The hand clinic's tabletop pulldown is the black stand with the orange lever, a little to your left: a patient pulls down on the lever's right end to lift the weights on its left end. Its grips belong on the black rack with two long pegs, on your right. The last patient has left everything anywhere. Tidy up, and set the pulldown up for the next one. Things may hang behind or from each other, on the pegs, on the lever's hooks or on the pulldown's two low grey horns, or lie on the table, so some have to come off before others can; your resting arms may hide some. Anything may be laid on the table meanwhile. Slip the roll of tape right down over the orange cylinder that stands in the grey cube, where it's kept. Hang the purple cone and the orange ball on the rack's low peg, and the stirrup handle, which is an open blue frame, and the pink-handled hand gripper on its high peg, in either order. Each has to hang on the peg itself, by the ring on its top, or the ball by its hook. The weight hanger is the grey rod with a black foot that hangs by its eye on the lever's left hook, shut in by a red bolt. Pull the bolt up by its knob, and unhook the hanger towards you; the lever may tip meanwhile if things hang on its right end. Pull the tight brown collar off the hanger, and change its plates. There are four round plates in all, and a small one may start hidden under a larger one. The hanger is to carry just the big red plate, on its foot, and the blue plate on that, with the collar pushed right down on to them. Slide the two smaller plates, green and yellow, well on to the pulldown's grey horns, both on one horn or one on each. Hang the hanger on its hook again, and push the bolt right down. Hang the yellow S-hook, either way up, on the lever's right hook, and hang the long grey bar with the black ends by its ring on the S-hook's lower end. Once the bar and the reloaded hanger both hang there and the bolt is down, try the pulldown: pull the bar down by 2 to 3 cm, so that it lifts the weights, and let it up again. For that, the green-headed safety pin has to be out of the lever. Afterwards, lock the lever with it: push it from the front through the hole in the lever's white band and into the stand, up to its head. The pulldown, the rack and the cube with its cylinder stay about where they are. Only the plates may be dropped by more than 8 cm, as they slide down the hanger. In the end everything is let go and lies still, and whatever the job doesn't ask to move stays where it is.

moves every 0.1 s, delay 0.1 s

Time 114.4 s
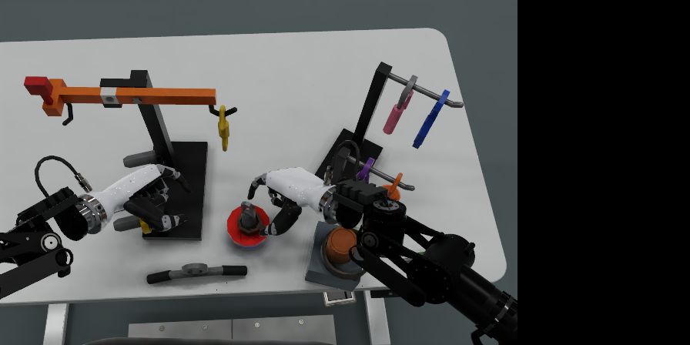C565 R498703327418551475470499596062e584656265 L470689328591541492502516599046e389615271

Le499504499
L499502500
L498501500
hold
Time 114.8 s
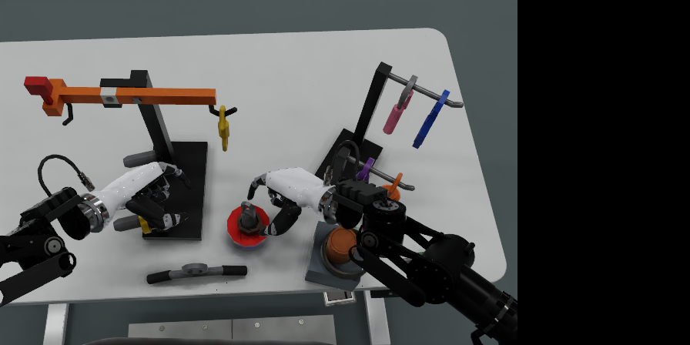C565 R498703327418551475470499595062e584656265 L470688328591542491503514599046e389616272

hold
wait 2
R496508499500498501500
R492515497500497501500
R492517497
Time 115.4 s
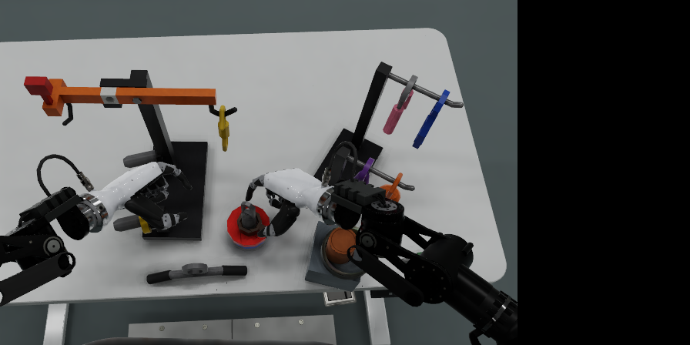C565 R497706326418551473468498595062e583657265 L470688328590542491503514599046e389616272

R493514497
R497508499500500500460
R499503499500500500460
R501500500500500500465
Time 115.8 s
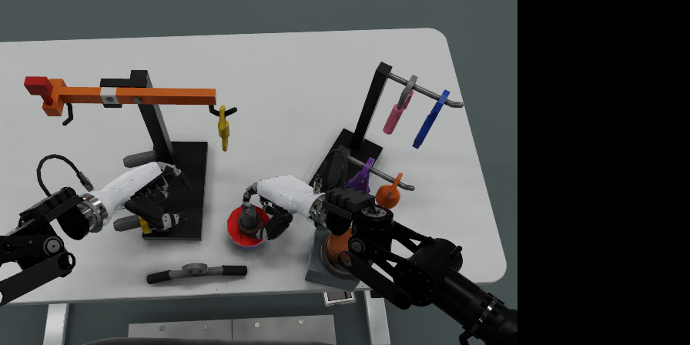C565 R495709325418551473468498595041e581658265 L470689328590542491503514599046e389616272

R501500500500500500465
R500500501500500500465
R500490501
R500479500
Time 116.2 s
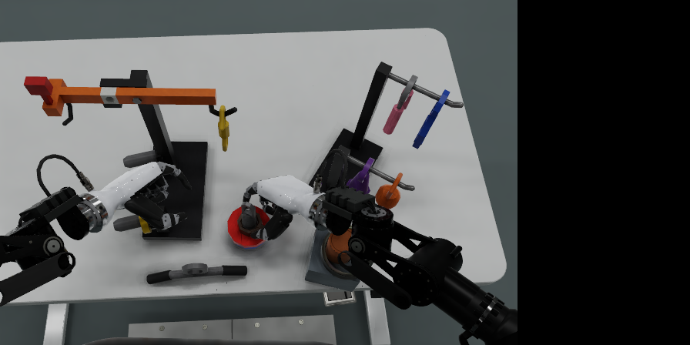C565 R495709325418551472467499595041e581658265 L470689328590542491503514599046e389616272

R500469502
R500467503
R501466503
R501466503
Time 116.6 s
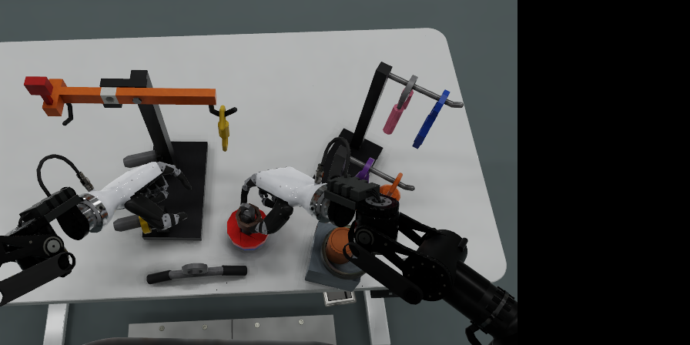C565 R494698325418550472467500594041e583655267 L470689328590542491503514599046e389616272

R501466503
R501466503
R501471503
R501477502
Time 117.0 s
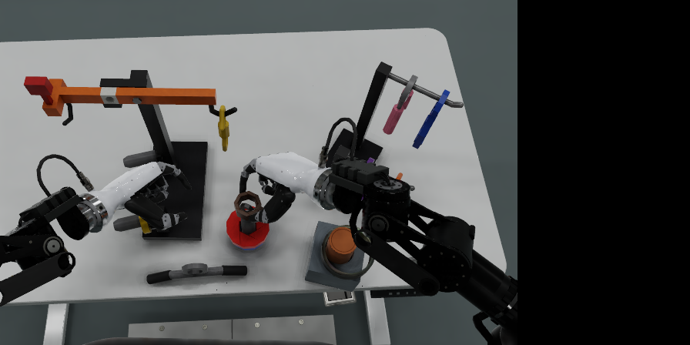C565 R494685325418550472467499594041e584651269 L470689328590542491503514599046e389616272

R501488502
R501495502
R502499502
R502500502
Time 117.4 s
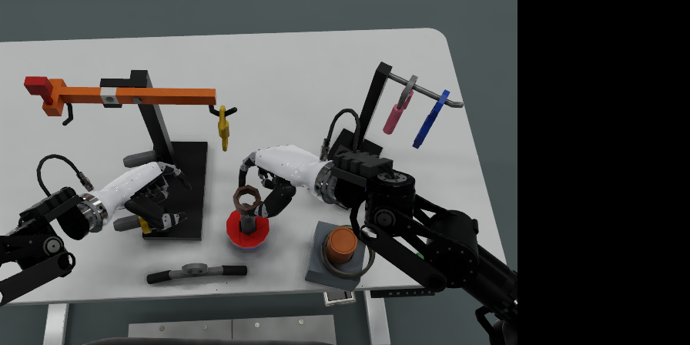C565 R495681325418551472467499595041e585649269 L470689328590542491503514599046e389616272

R502499502
R501499502
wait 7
R513497500
R524493499
R539491500499500499490
R546489499498500500490
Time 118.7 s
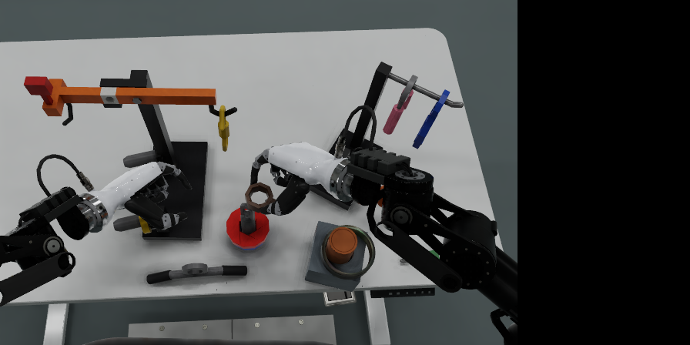C565 R503678325418550471466499594041e590645265 L470689328590542491503514599046e389616272

R559487502497502499490
R567486502497502499490
R572486505497503499490
R573488506497503498490
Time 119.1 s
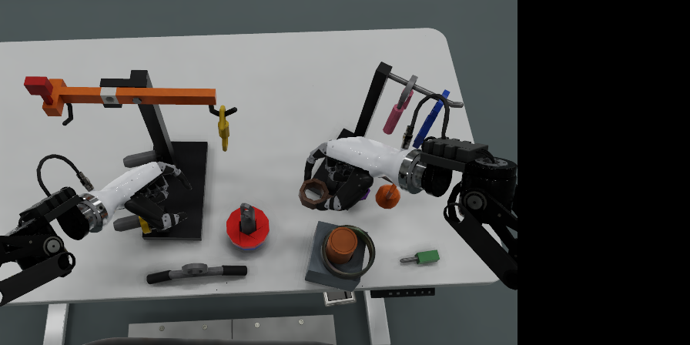C565 R527672325418548470467503594041e600635256 L470689328590542491503514599046e389616272

R572491508497504498490e514468481
R571493509497505499490e509472487
R572501512497507498490
R570506514498508499490
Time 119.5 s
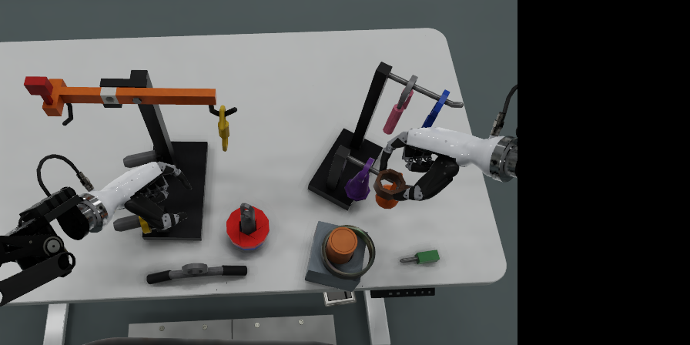C565 R556669328417549473473507596041e604626250 L470689328590542491503514599046e389616272

R558525516500512499490
R549541519501516499490
R527560512501516499490
R510568509502516499490
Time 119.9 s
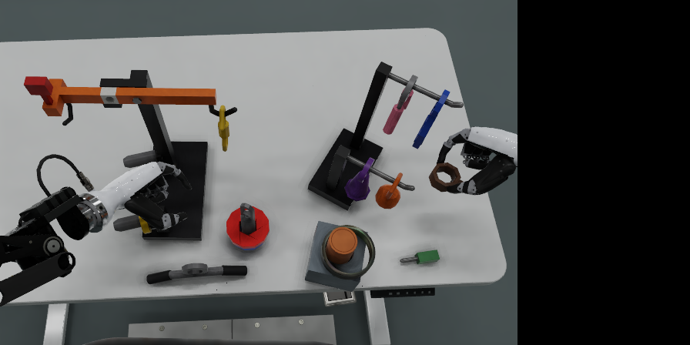C565 R575680334414550489490505599041e604628249 L470689328590542491503514599047e389616272

R494568501502513500490
R487564498502512501490
R487551496501508501490
R489539496500504501490
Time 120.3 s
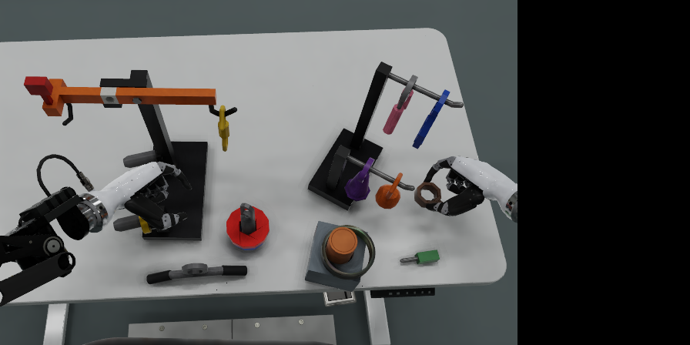C565 R573708336414551508510500600041e602640247 L470689328590542491503514599047e389616272

R495529498
R498526497
R499519498
R499515499
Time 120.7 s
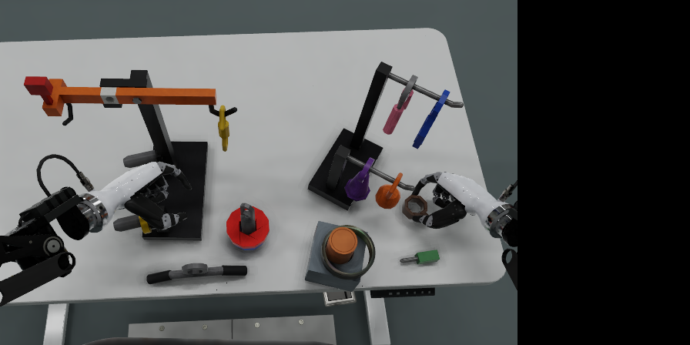C565 R573717335414551510511500599041e599646247 L470689328590542491503514599047e389616272

R498508500500500500529
R499504499500500500529
R499501499500500500522
R499501499500500500506
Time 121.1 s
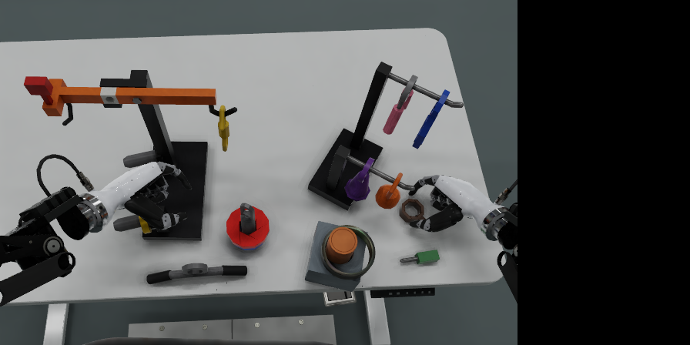C565 R573719335414551510511500599057e598647248 L470689328590542491503514599047e389616272

hold
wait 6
R505492499
R510483499
R516467497500497500505
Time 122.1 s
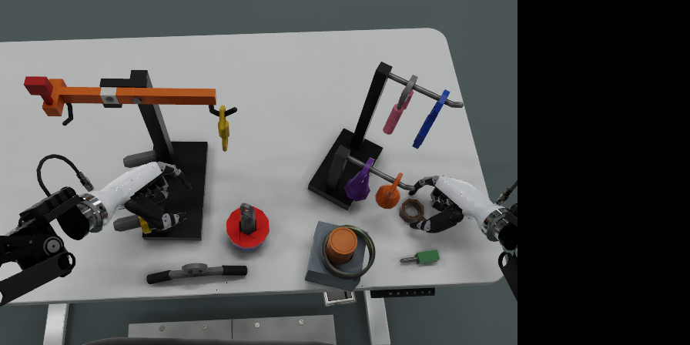C565 R573718335414551510511500599058e599646247 L470689328590542491503514599047e389616272

R518456495499493500505
R512443492499488501508
R503435490498485502507
R486436489499483502510
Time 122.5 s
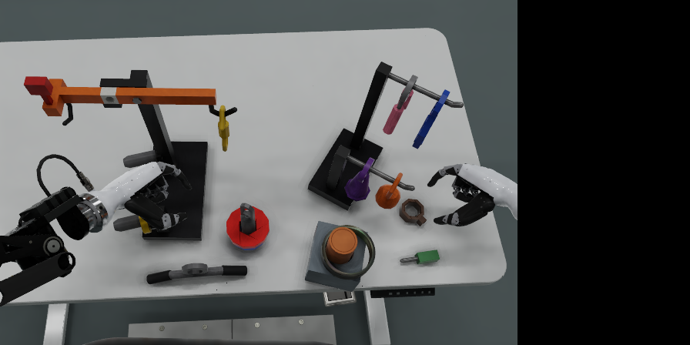C565 R577696330412548494495504600064e604634247 L470689328590542491503514599047e389616272

R472441490500484501508
R456453489500484501510
R448460491500485501508
R439472492501487501510
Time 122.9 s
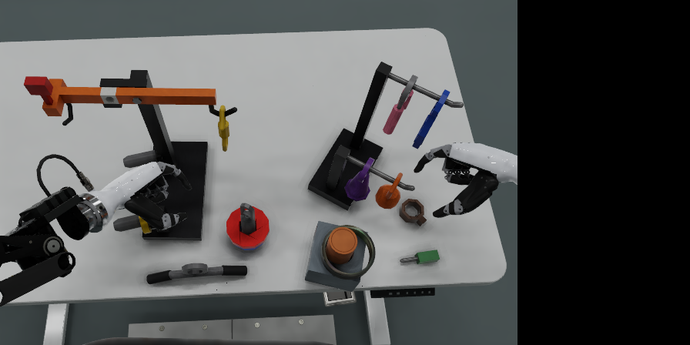C565 R564679327415547476476505597073e605627248 L470689328590542491503514599047e389616272

R435480494502488500508
R432493493502489499509
R432499495504490499507
R433510494504491499508
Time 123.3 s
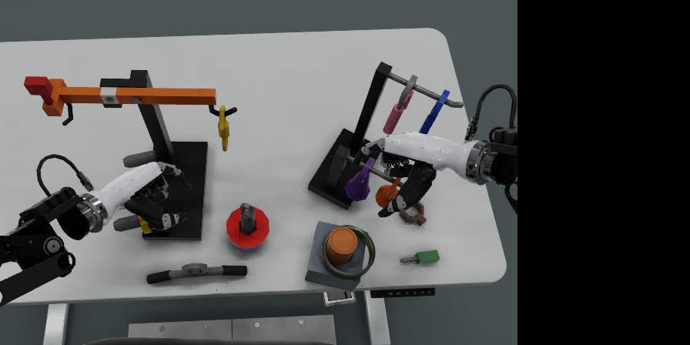C565 R535673325420549464460503592082e601632255 L470689328590542491503514599047e389616272

R434518495503491498506
R438530497503492497500
R442536499505493497500e472524526
R451544498504494497500e472523521
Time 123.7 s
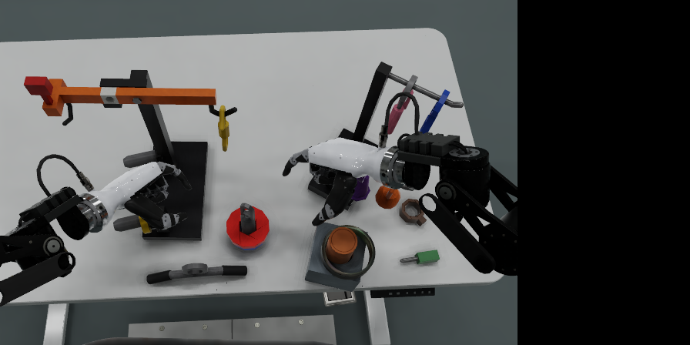C565 R513683325426554460452500588085e593641264 L470689328590542491503514599047e389616272

R460549500504495496500
R472547501502496496500
R480543500501497497500
R489530501
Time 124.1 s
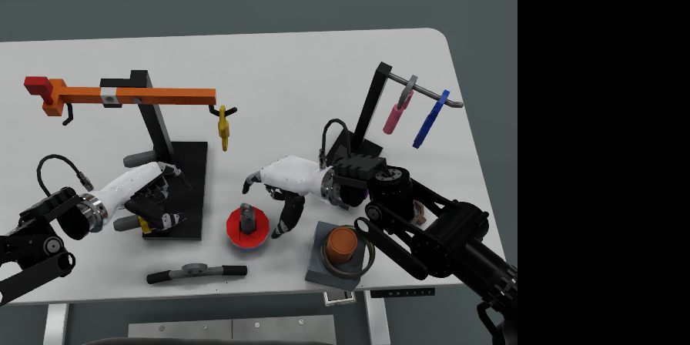C565 R499703327432561459446498584085e583650271 L470689328590542491503514599047e389616272

R493521499501499499500
R497510500
R499504499
hold
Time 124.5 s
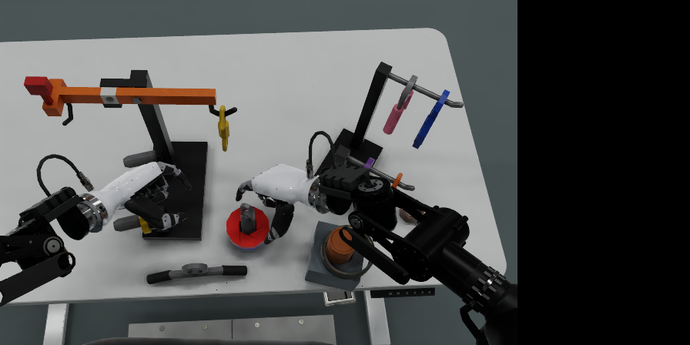C565 R497708326433562459446498584085e580653272 L470689328590542491503514599047e389616272

hold
R498505499
R497509498
R497510496
R498509497
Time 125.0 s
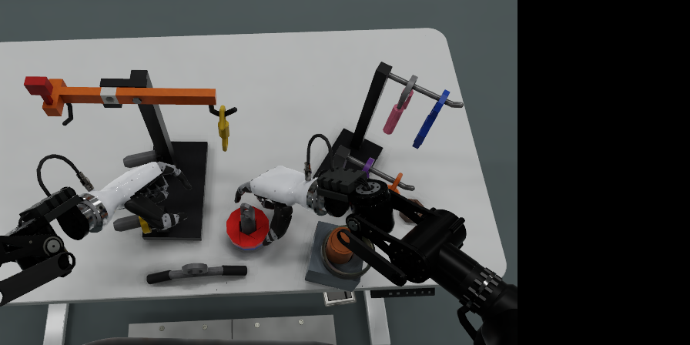C565 R496710326433562459446498584085e579654271 L470689328590542491503514599047e389616272

R498506498
R498505498
R498506499
R498508498
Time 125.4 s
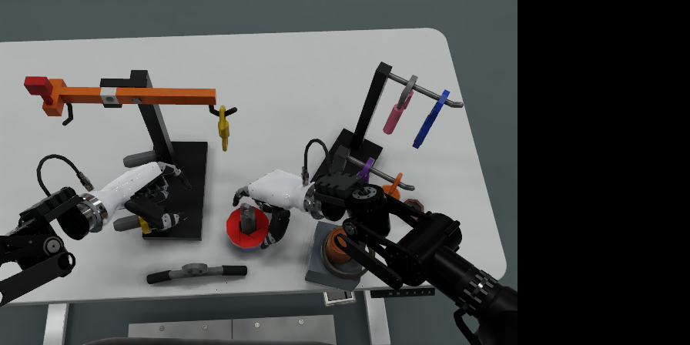C565 R495713325433562459446498584085e578655271 L470689328590542491503514599047e389616272

R498507498
R499503499499499500460
R500501500499500500460
R500500500500500500460
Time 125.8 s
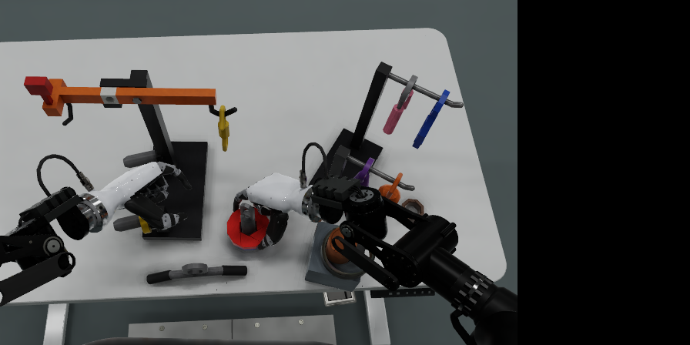C565 R495715325433561458445498584077e577655271 L470689328590542491503514599047e389616272

R500500500500500500460
R500500500500500500460
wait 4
R501491499
R501482499
